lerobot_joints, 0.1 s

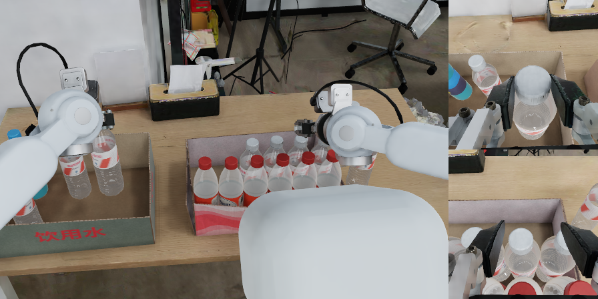R joints 60 42 -86 106 138 -13 57, 657 -187 274, 80 -2 -60, -3 -100 -1, 53. L joints -59 -28 73 -101 -138 36 -56, 648 304 336, 77 4 -64, 5 -100 0, 32. Camera -178 116 986, 73 -8 -67, -11 -99 0
{"right_j1.pos": 59.5, "right_j2.pos": 42.4, "right_j3.pos": -86.1, "right_j4.pos": 105.9, "right_j5.pos": 138.4, "right_j6.pos": -13.5, "right_j7.pos": 57.5, "right_grip.pos": 54, "left_j1.pos": -59.4, "left_j2.pos": -28.3, "left_j3.pos": 73.4, "left_j4.pos": -101.1, "left_j5.pos": -137.8, "left_j6.pos": 36.1, "left_j7.pos": -55.7, "left_grip.pos": 33}

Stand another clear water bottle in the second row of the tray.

{"right_j1.pos": 57.8, "right_j2.pos": 39.4, "right_j3.pos": -84.8, "right_j4.pos": 106.3, "right_j5.pos": 136.9, "right_j6.pos": -15.6, "right_j7.pos": 57.9, "right_grip.pos": 54, "left_j1.pos": -60.8, "left_j2.pos": -31.0, "left_j3.pos": 72.3, "left_j4.pos": -99.6, "left_j5.pos": -139.2, "left_j6.pos": 37.2, "left_j7.pos": -55.8, "left_grip.pos": 0}
